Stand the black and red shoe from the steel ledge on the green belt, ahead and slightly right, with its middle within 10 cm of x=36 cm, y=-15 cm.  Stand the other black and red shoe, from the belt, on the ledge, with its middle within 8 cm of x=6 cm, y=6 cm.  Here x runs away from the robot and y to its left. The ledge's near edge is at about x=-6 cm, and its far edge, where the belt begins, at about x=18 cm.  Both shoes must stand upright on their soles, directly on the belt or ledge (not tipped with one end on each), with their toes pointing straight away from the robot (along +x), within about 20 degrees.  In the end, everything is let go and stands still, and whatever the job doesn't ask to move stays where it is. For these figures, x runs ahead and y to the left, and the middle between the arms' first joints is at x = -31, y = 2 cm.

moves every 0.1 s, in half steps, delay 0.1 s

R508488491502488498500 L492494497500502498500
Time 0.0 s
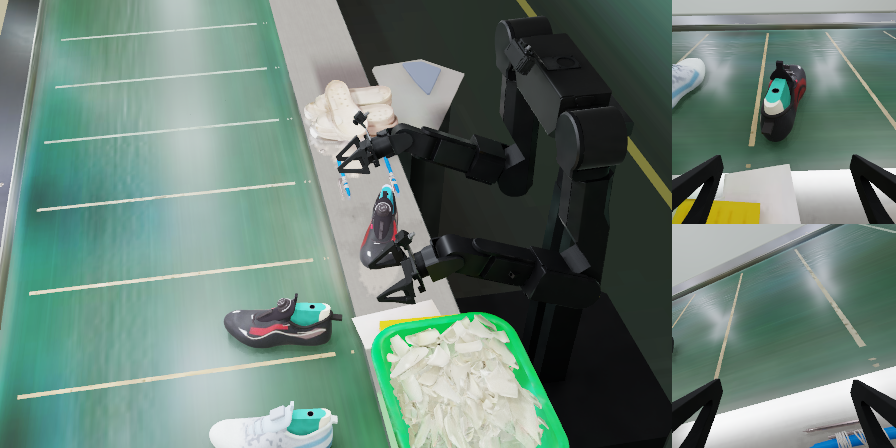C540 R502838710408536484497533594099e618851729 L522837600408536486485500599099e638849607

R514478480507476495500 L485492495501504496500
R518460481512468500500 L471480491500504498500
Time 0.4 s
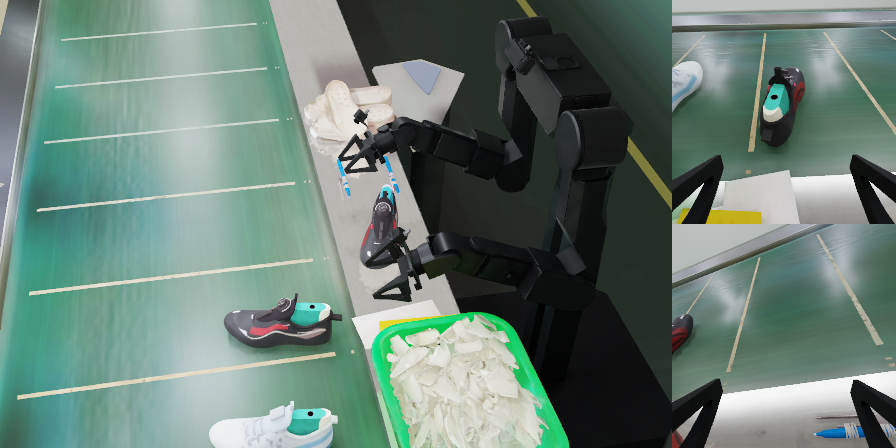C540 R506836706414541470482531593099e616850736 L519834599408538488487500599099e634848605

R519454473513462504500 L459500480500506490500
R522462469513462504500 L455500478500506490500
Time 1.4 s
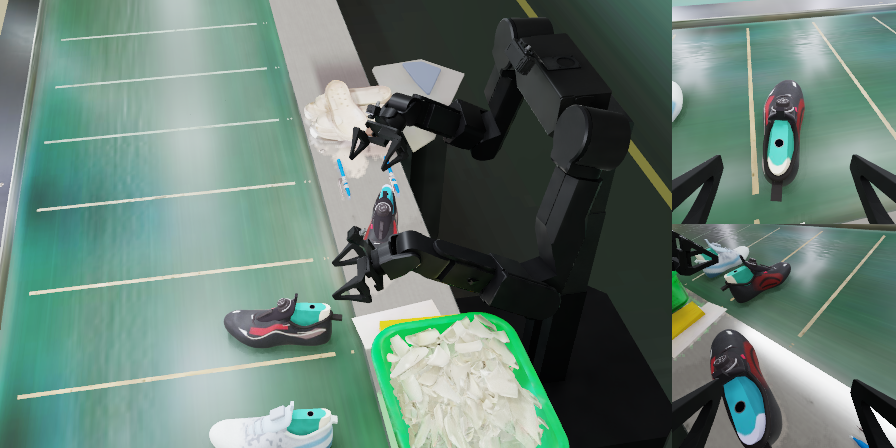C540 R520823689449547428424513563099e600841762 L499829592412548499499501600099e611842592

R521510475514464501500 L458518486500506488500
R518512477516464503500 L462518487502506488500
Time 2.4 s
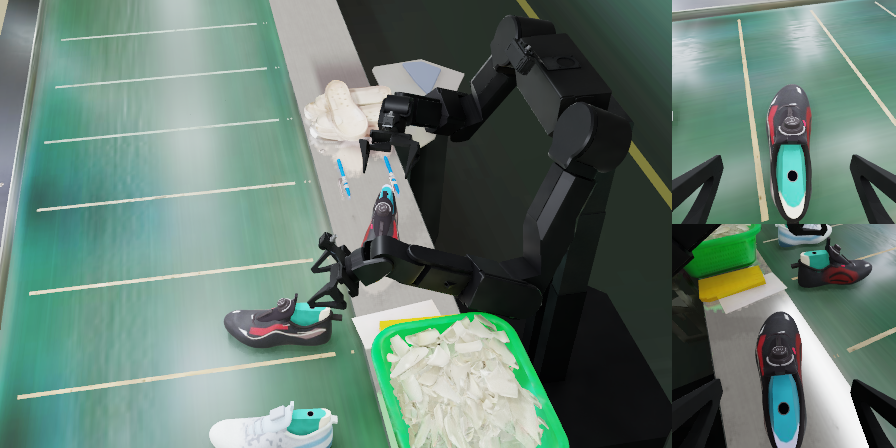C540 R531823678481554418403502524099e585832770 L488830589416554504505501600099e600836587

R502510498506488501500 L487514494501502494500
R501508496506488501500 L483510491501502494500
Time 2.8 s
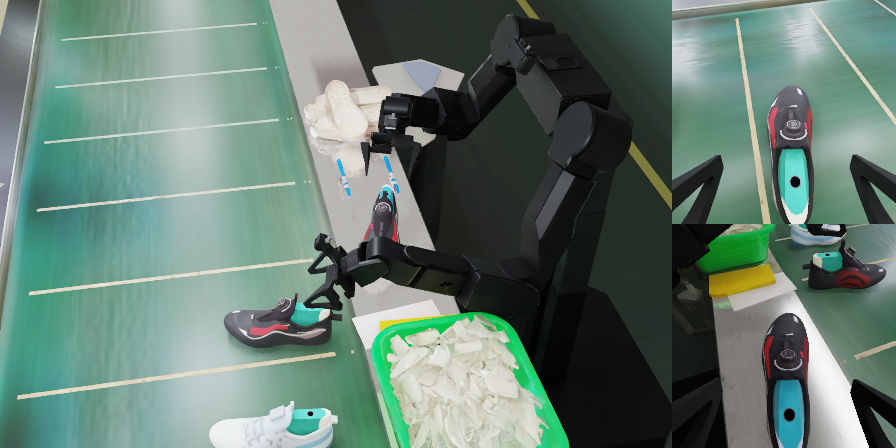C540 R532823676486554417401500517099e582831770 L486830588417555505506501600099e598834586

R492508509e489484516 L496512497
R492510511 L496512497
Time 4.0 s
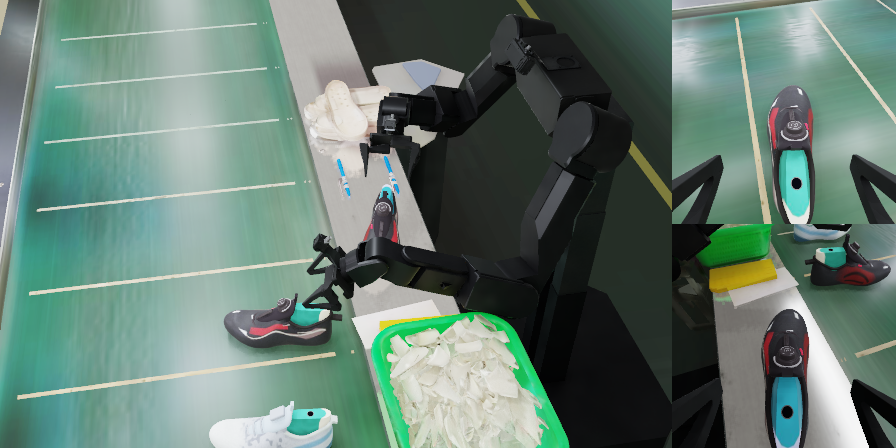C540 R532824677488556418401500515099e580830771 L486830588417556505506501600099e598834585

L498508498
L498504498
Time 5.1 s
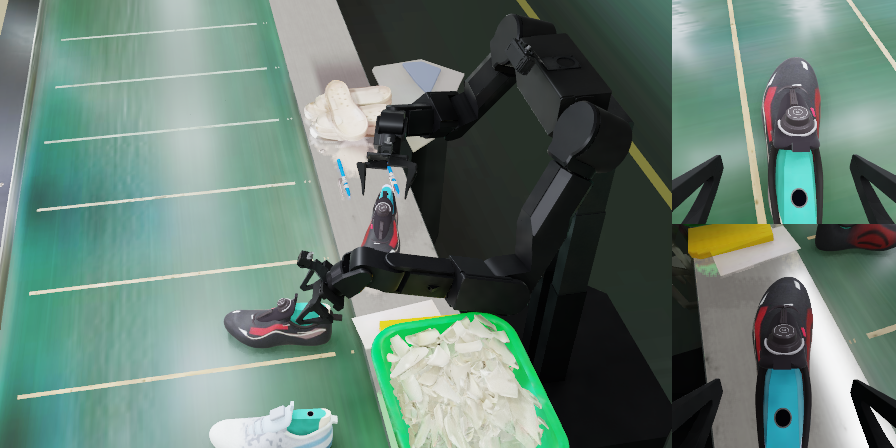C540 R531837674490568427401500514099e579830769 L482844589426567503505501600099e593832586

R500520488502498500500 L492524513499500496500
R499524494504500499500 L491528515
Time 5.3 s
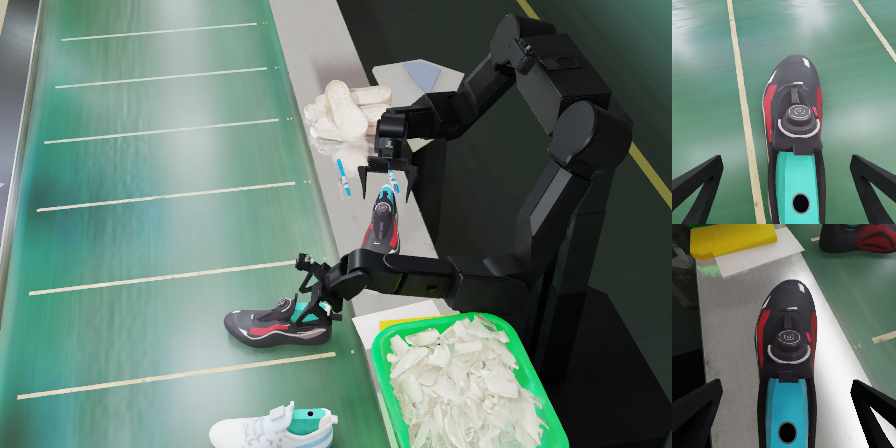C540 R531839673490568427401500514099e578830768 L481846589427568503505501600099e593832587

R499520492 L491524515501500496500
R502510490 L496516513
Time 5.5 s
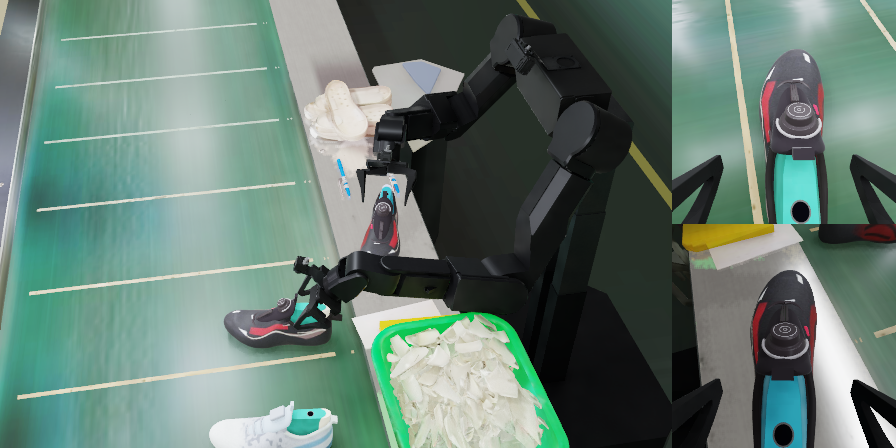C540 R530841673490569428401500514099e578830768 L481848589428569503505501600099e592832587

R504512491502500498500 L493514515
R506516489 L494514513
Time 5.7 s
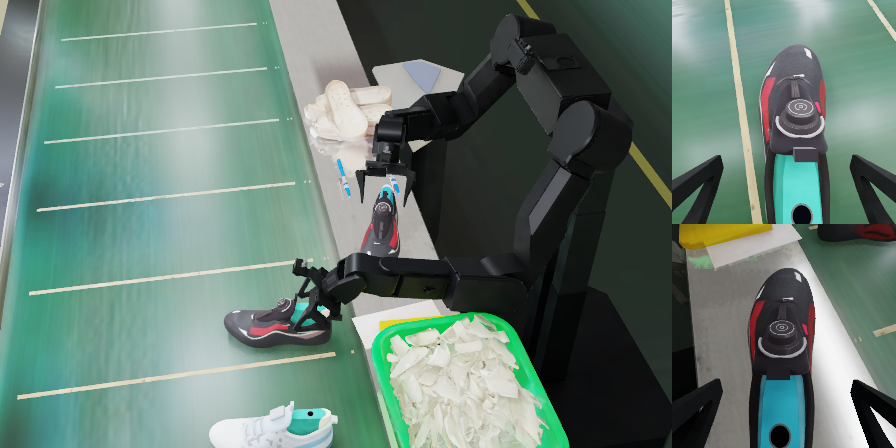C540 R530842673489570429401500515099e578830768 L480849589428570502505501600099e592832587

R507516485 L496520513501502496500
R505516485 L494520513
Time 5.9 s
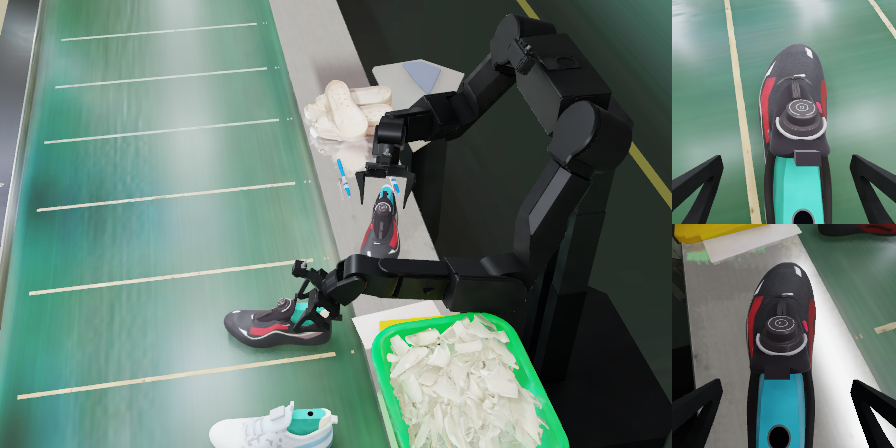C540 R530843674489571430401499515099e578830768 L480851589428570502505501600099e592832587

R507510483 L494512513
R509506485 L498506514
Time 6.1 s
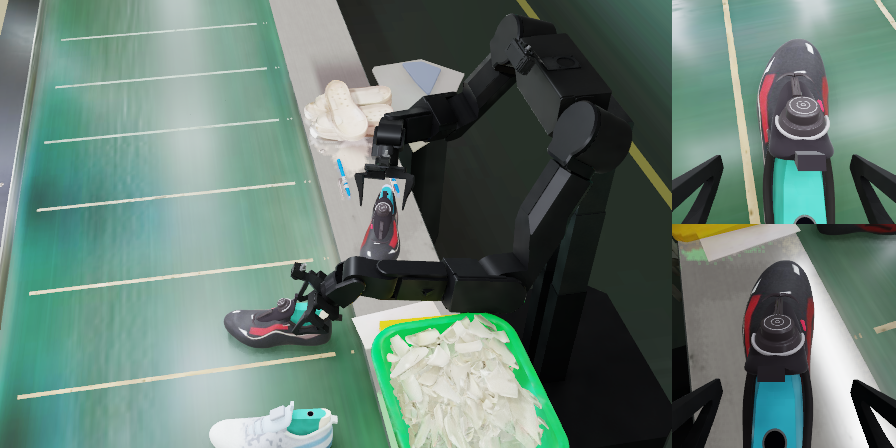C540 R529844673489571430401499515099e578830768 L480852589429570503505501600099e591831587

R511502486 L497502516
R511502486 L497502516
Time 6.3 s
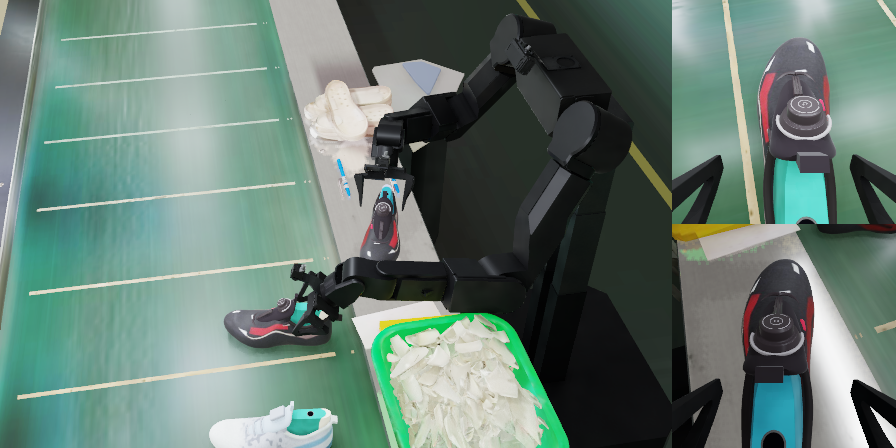C540 R529845673489571430401499515099e578830768 L480852589429571503505501600099e591831587

R510502490 L497502516
R510504492 L498502514
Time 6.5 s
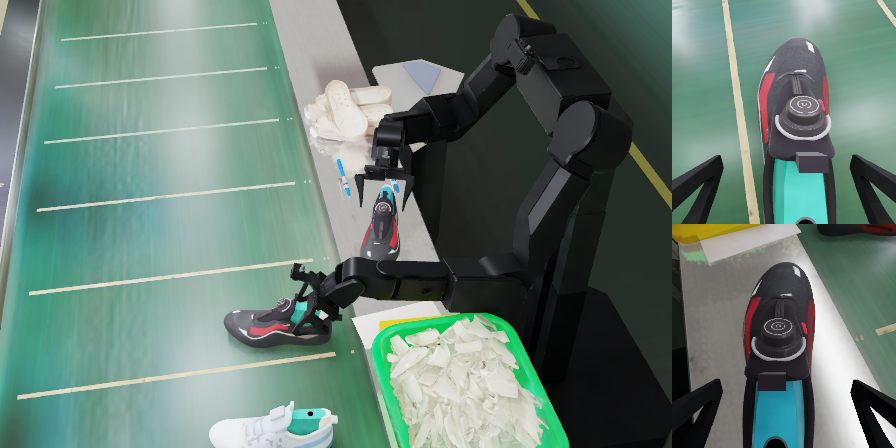C540 R529844672489570430401499515099e578831767 L480852589429571503505501600099e591831587

R510504492 L498502512
R507502493
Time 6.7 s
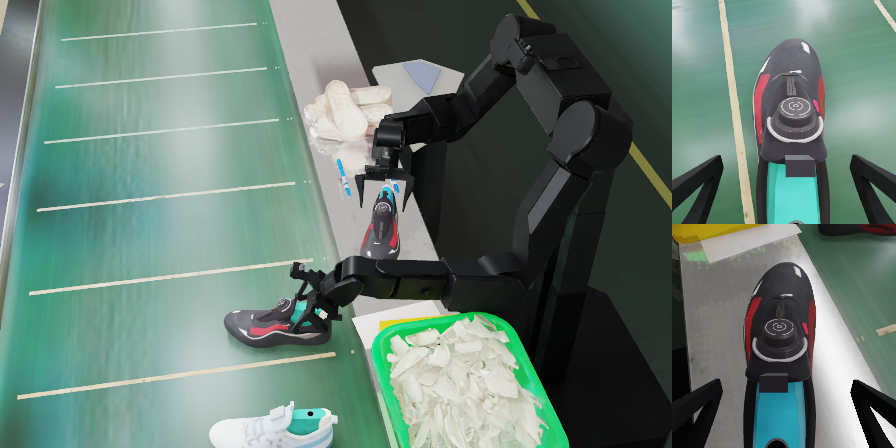C540 R530845672489570430401500515099e578831767 L479852590429571503505501600099e591832588

R505502495
R505502495
R505502495
R505502495
R505502495
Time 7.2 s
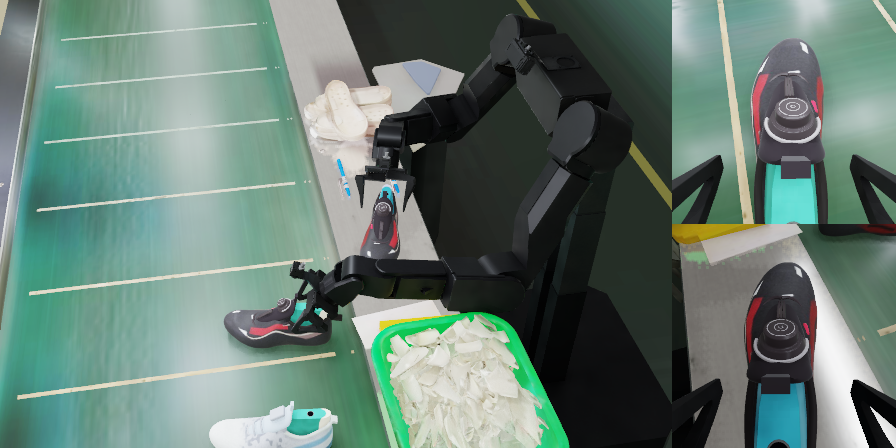C540 R530845672489570430401500515099e578831767 L479852590429571503505501600099e591832588

R505502497
R504502499
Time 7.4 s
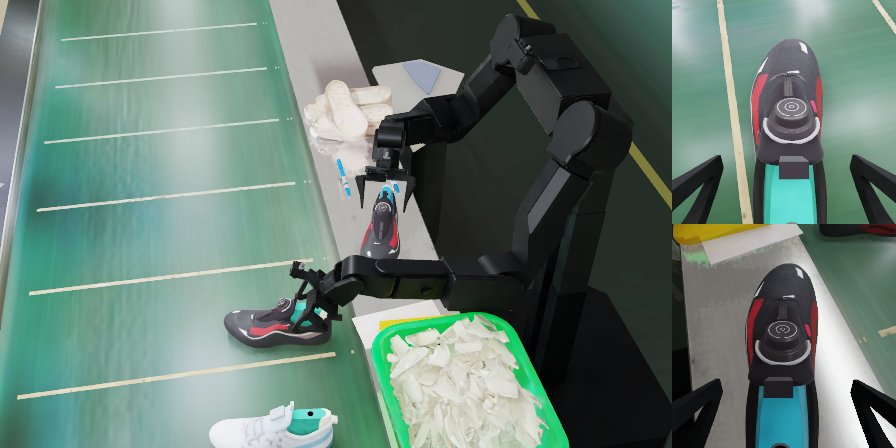C540 R530845672490570429401500515099e578831767 L479853591429571503505501600099e591832588

hold
hold
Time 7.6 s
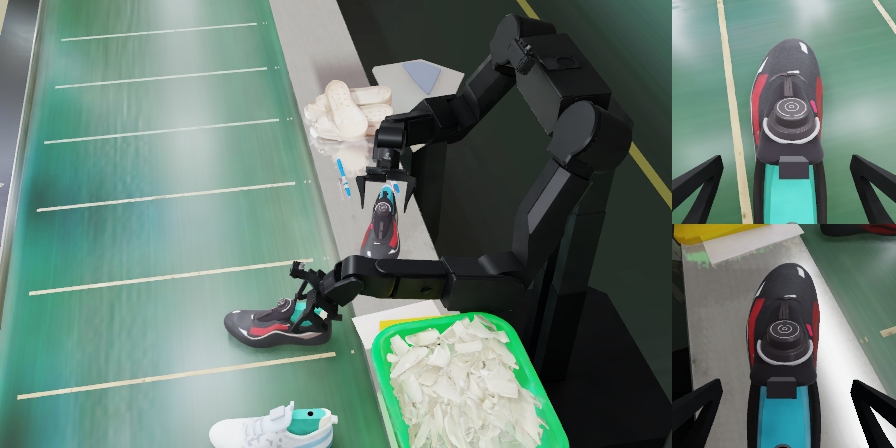C540 R530845672490570429401500515099e578831767 L479853591429571503505501600099e591832588

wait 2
R500498498500500500460 L500500498500500500460
R500498498500500500460 L500500498500500500460
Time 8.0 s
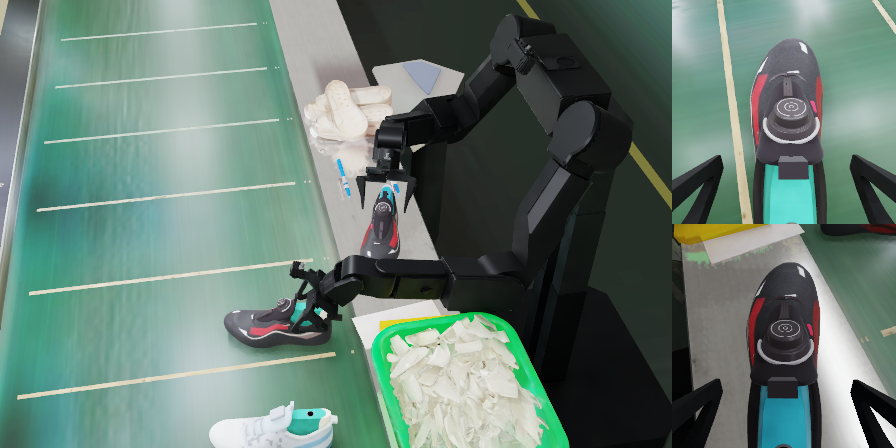C540 R530845672490570429401500515092e578832767 L479853591429571503505501600092e591832588

R500498498500500500460 L500500498500498500460
R500498500500500500460 L500500498500498500460
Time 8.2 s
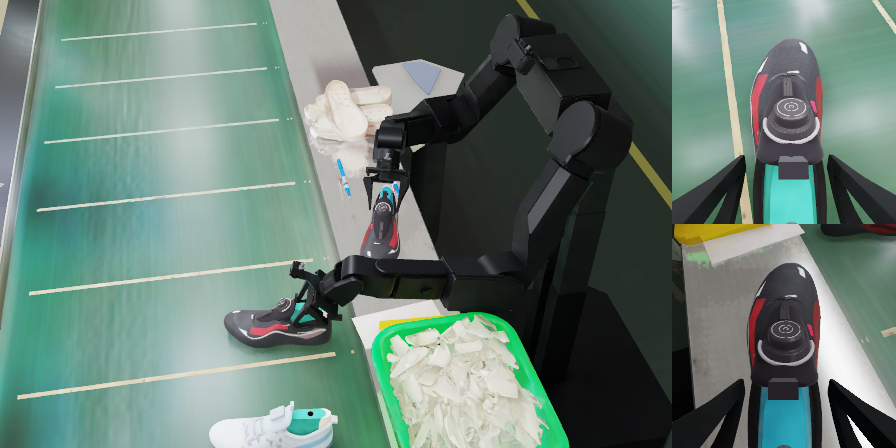C540 R530845671490570429401500515056e578832767 L479853591429571503505501600056e591832588

R500498500500498502460 L500500500500500500460
R500498500500500502467 L500498498500500500467
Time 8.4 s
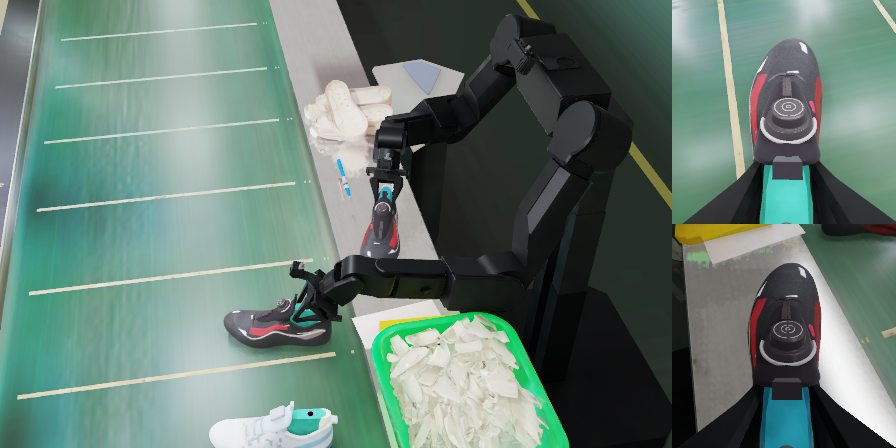C540 R531845671490570429401500514033e578832766 L479853591429571503505501600033e591832588

R498498500502500500468 L500500498500500500468
R500498500500500500468 L500498498500500500468
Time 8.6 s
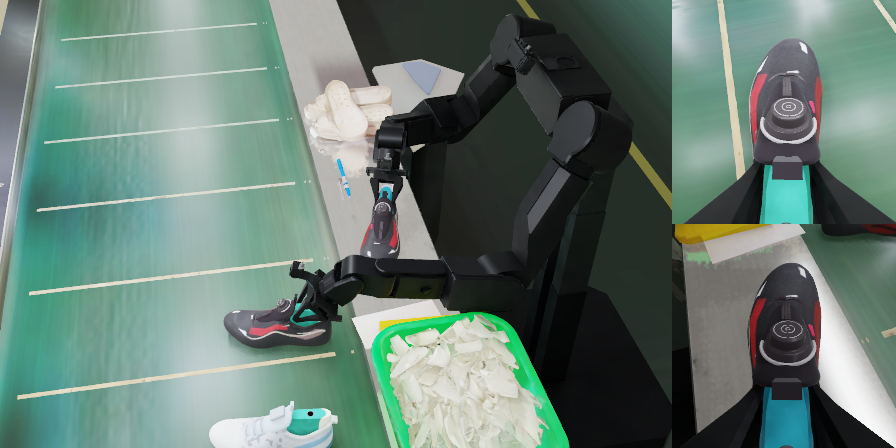C540 R531845671490570429401500514032e578832766 L479853591429571503505501600033e591832588

R500498500500500500468
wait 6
R500478500498500502490 L500468498502500502490
R498458500 L500440498
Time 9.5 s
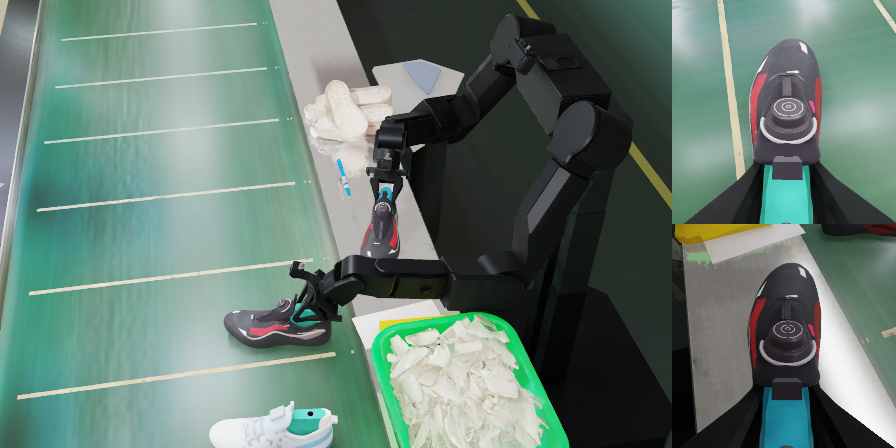C540 R531845671490570429401500514032e578832766 L479853591430571503505501600033e591832588

R492436501493502503490 L500406502500498510490
R482416499488506508490 L495370505499498518490
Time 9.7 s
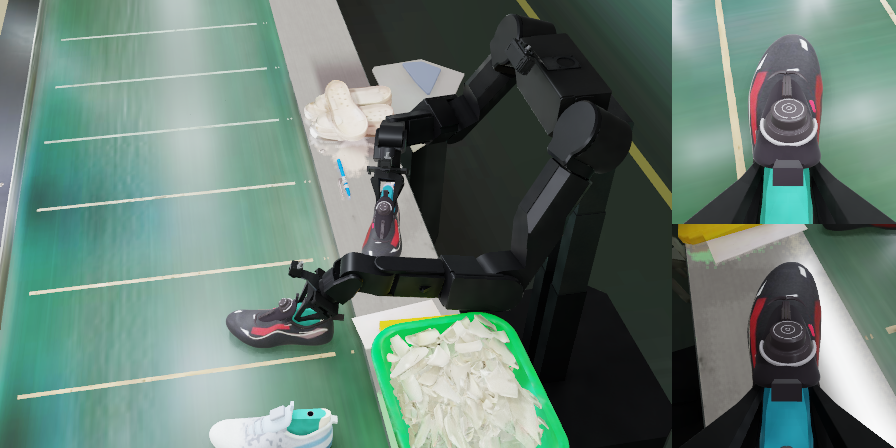C540 R532844672492572431401504515032e578832766 L481852591434575503505500600033e590831588

R469406501485510514490 L496358513499492528490
R461406503485514516490 L498356522498484532490
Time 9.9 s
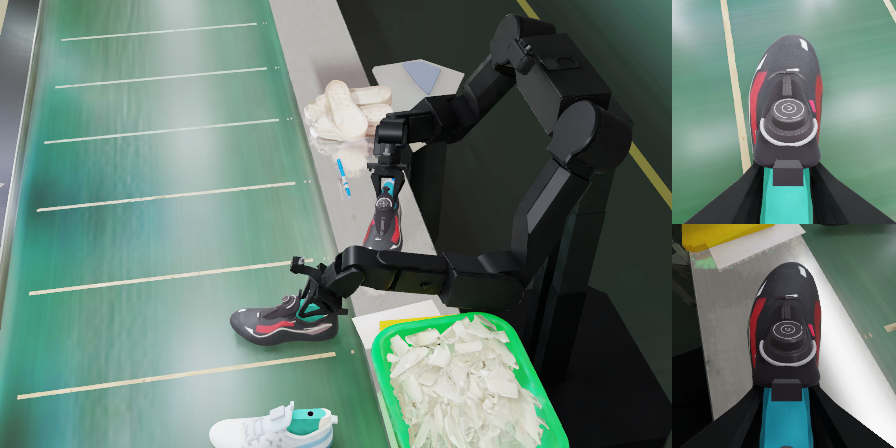C540 R531840672491571430402505518032e578831766 L482847590434575501502500600033e590832589

R473432501488508512490e480482511 L498390524497492528490
R487450496490500510490e482484511 L497428526500502522490
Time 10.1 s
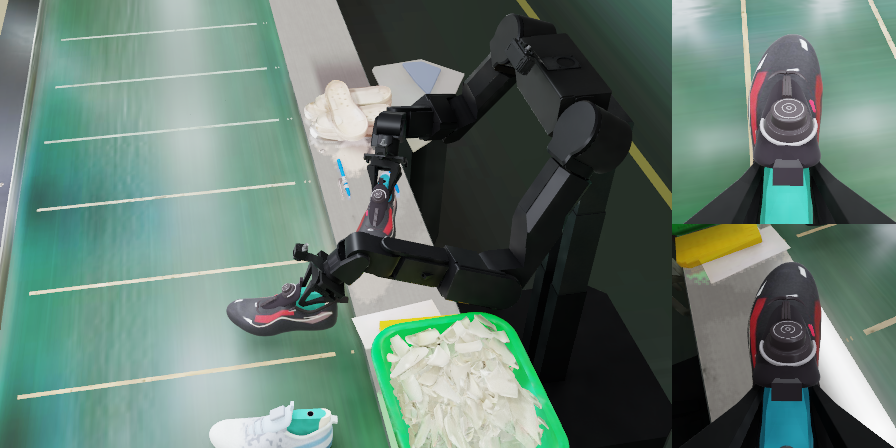C540 R528836673486569429403504523032e577831766 L482838591430572496495501600033e589832590

R494462499494498511490 L501454508499502514490
R491466504496500509490 L501458504500502512490
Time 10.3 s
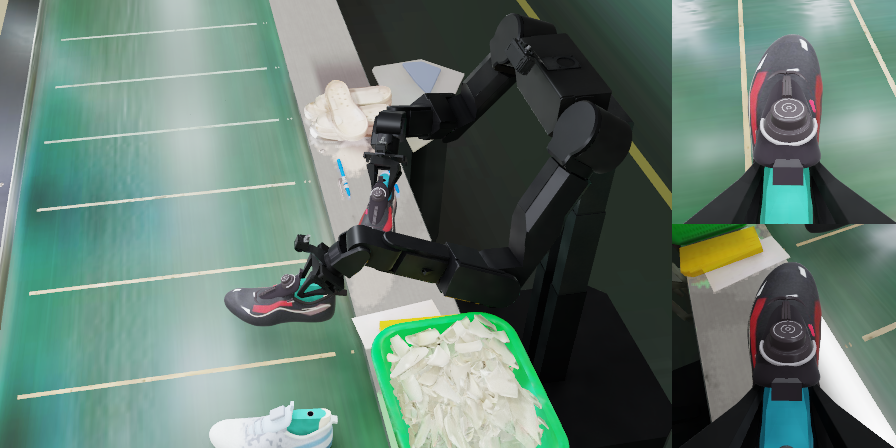C540 R528834672486567427403504522032e576830766 L482836593429570497496501600033e589832592

R491466504496500509490 L499454504499500514490
R489466504496500509490 L499454504499500514490
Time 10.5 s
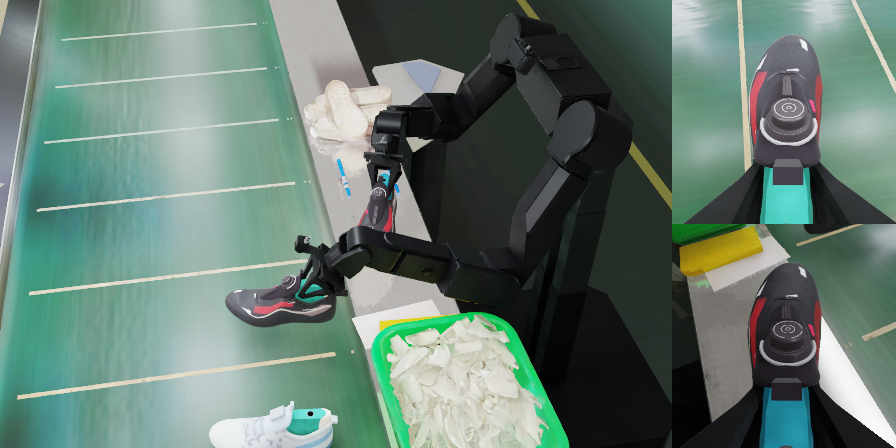C540 R528834672486568428403504522032e576830767 L482837593429570497496501600033e589833592

R489466504494500509490 L499454504499502514490
R489466504494500509490 L499454504499502514490
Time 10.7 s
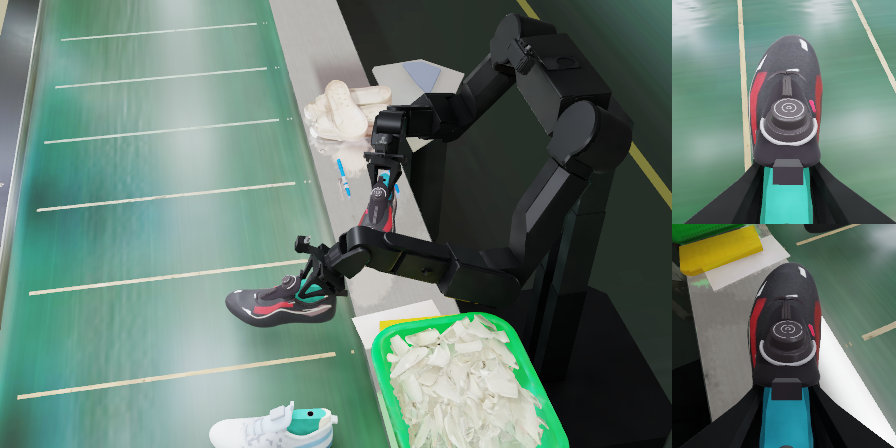C540 R528834672486568428403504522032e576830767 L482837593429570497496501600033e589833592

R464468510496512509490 L520454524499498514490
R440470516496524509490 L541454544499496514490
R425468519496528511490 L551450566497500516490
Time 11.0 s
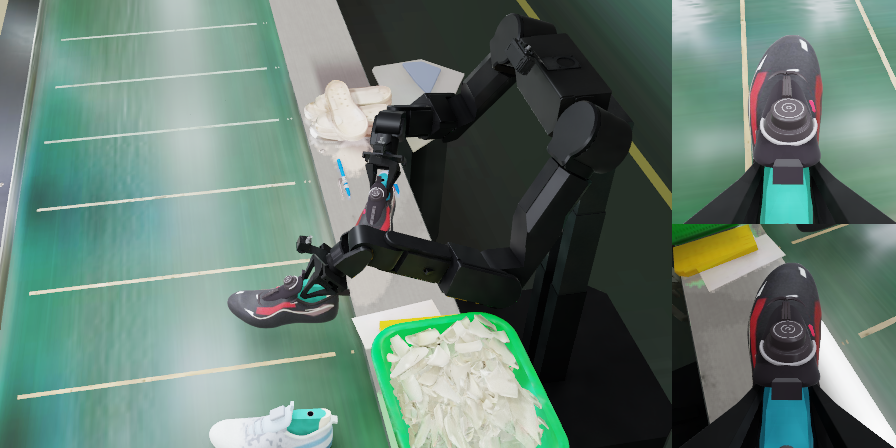C540 R526835673483568429404504527032e576830767 L485837593430571495493500600033e591834593

R422470514494528509490 L552448572499502516490
R428470507493526507490 L545438563499500518490
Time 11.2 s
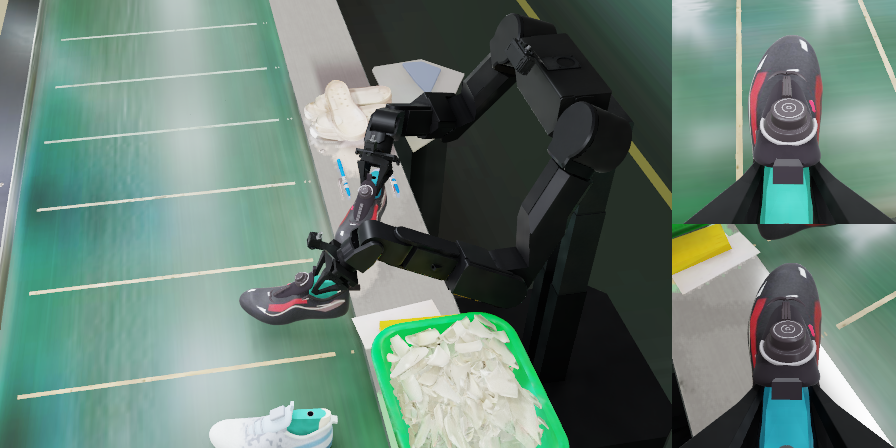C540 R520836676475569433407502537032e576831766 L490839599431572494492501600033e595837597

R428466503490526508490e479496484 L548436560499498518490
R423464508492528511490e476494486 L552442560501498518490
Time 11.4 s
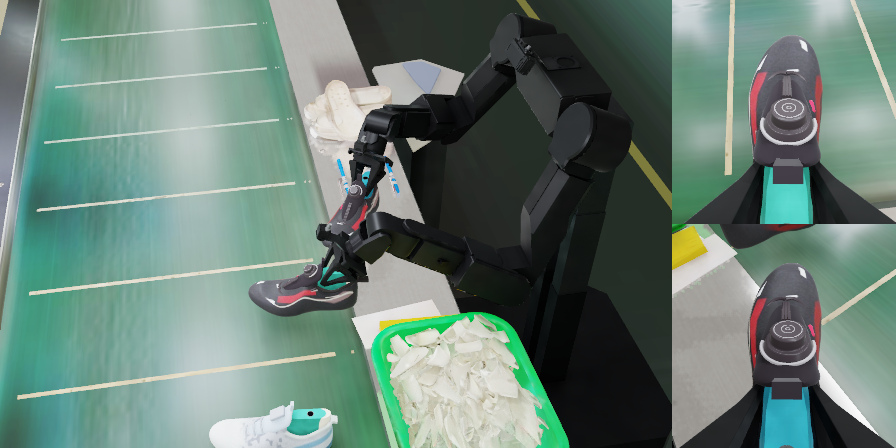C540 R514836677469569435411503545032e576831765 L495838604431572493491501600033e598840600

R429466511496524509490 L550446562501500516490
R430468506495524507490 L552450562499500514490
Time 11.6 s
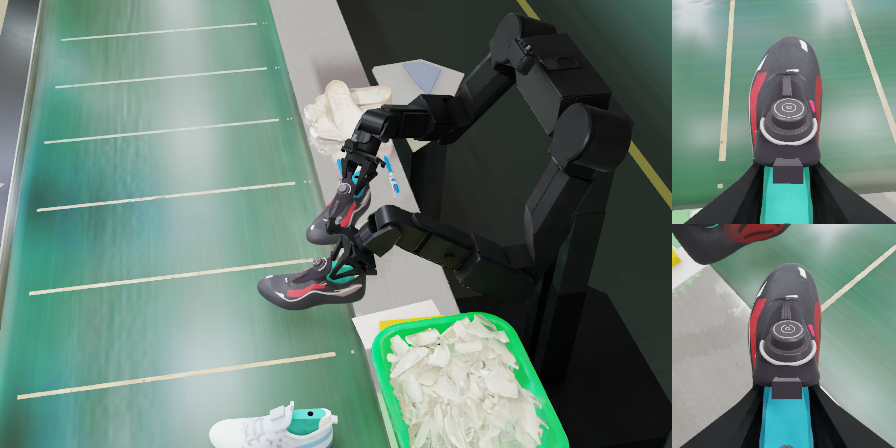C540 R508837679462570439416502554032e574831764 L500837609431572492489501599033e601842604

R426464505492526509490 L552446560499498516490
R426462507492526509490 L552446558501498516490
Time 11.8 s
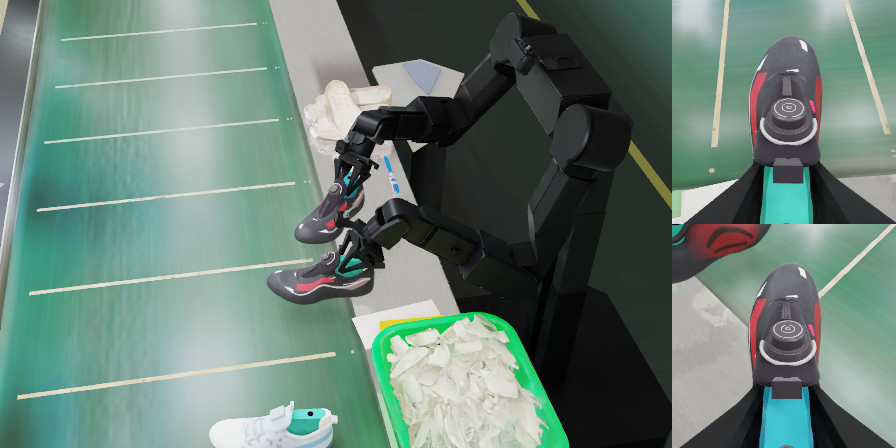C540 R503838680458570443421502561032e573832762 L504837614431572490488503599033e604844608

R425460511494526511490 L554448561503500517490e532514528
R423462510494528511490 L556450559503498517490e532512524
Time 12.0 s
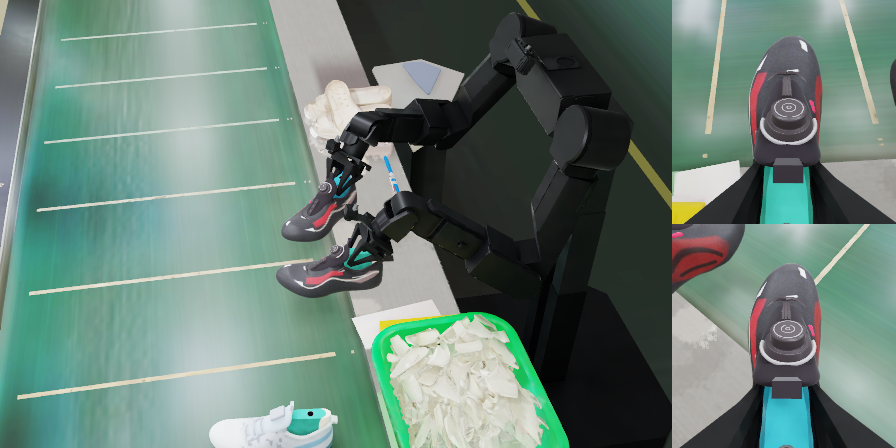C540 R498838681452570447427501568032e572832759 L509837620431572489487502599033e607846611

R425460509492526509490 L555450555501498516490
R425460509492526509490 L555452557503498515490
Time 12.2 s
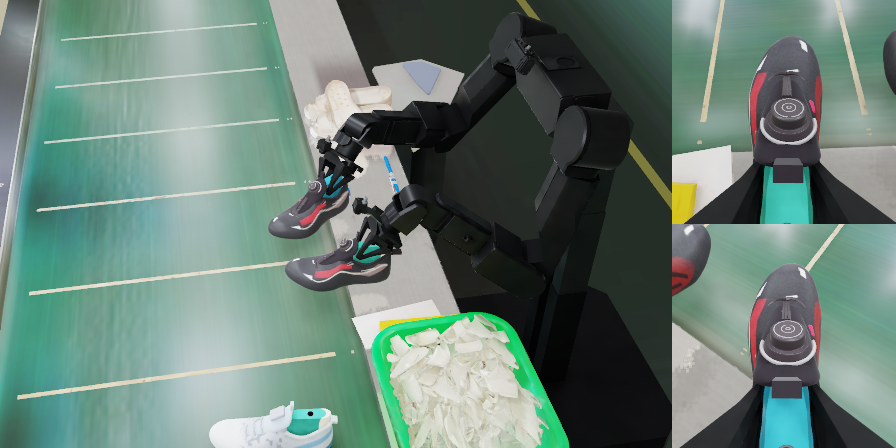C540 R492839683448570452433501575032e571833757 L514837624431571487485503599033e610847613

R421458512496528511490 L556452561503498515490
R423458510494526511490 L555454557505498515490
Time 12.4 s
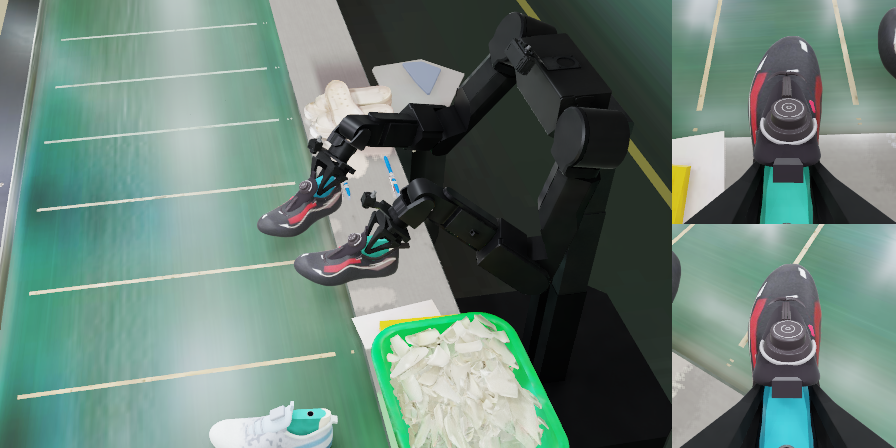C540 R486839684443571458441501581032e569833754 L519836629431571486484504599033e613848618

R425456509494524511490 L557456555505498515490e534508535
R423458512494526511490 L557454553505496515490e534506535
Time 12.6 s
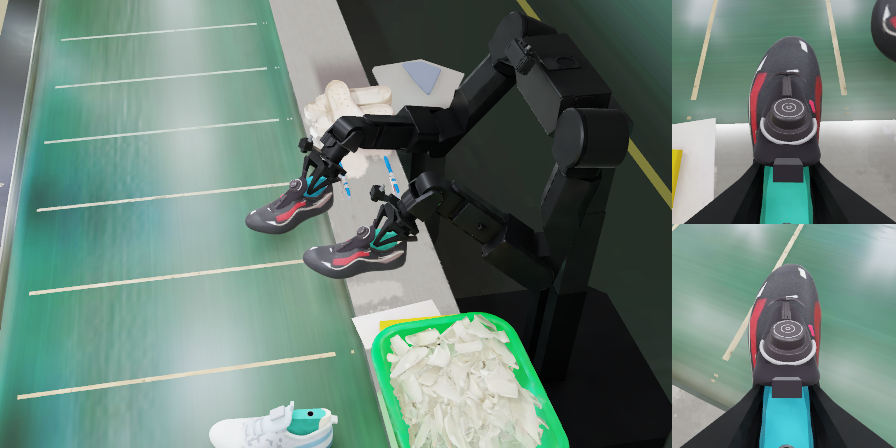C540 R481840685440571463448500586032e567833751 L524836635431571485482504598033e616849622

R423458512494526511490 L555454553504500513490
R422464514496528509490 L555466553508498512490
